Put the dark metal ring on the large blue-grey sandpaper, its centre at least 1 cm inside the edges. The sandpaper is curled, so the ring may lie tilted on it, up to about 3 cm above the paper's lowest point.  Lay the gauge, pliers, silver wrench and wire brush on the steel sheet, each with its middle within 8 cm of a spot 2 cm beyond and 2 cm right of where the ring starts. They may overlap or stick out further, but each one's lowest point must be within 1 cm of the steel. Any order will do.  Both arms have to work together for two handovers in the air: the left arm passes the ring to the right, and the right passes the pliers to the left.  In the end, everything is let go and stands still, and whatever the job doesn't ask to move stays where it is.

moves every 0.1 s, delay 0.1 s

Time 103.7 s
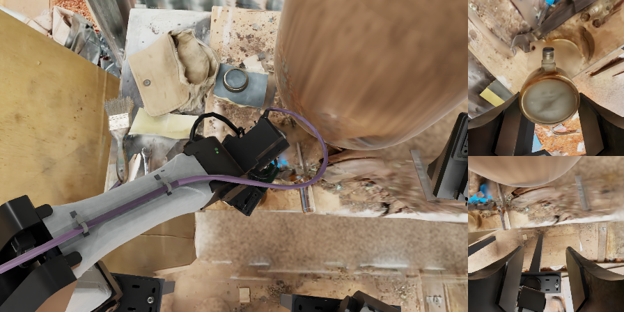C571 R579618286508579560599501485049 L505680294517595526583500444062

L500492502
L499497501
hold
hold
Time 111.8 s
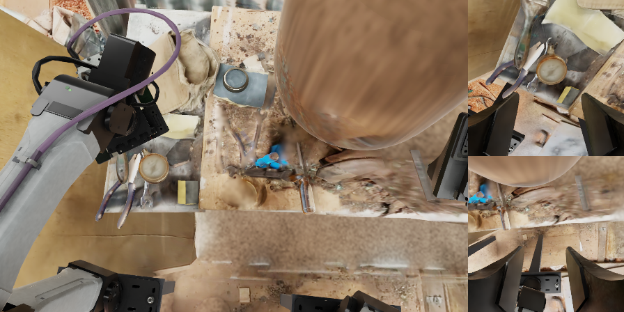C571 R579618286508579560599501485049 L457659311480591536587499550073

hold
hold
hold
hold
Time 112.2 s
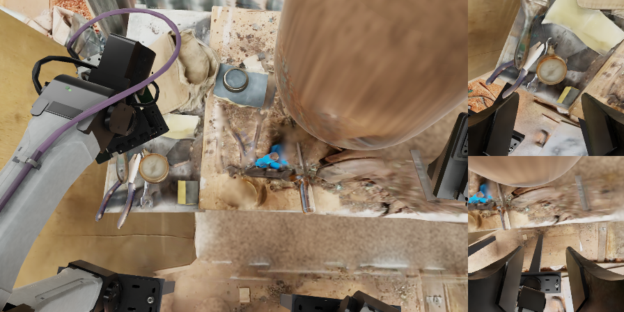C571 R579618286508579560599501485049 L457659311480591536587499550073

done
